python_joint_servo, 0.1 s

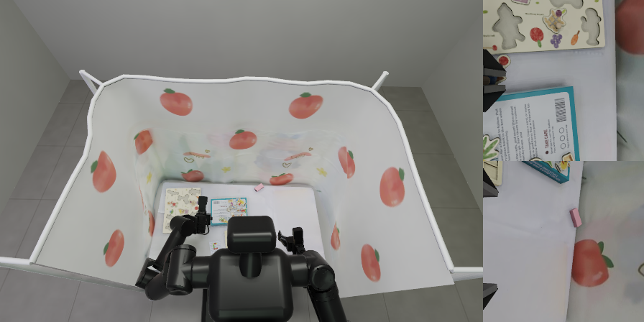R joints 58 -18 -2 -141 -15 26 -5, 251 -229 146, 80 12 -59, 14 -99 -1, 86. L joints 9 33 -13 -119 70 61 48, 360 220 80, 48 -3 -88, -7 -100 0, 9. Camera -112 40 1499, 51 -2 -86, -1 -100 1
right.servo_j([1.020, -0.309, -0.027, -2.452, -0.256, 0.446, -0.082])
right.gripper.move(0.086)
left.servo_j([0.156, 0.577, -0.227, -2.070, 1.222, 1.068, 0.844])
left.gripper.move(0.009)

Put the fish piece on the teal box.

left.servo_j([0.071, 0.527, -0.305, -2.037, 1.203, 1.111, 0.861])
left.gripper.move(0.005)
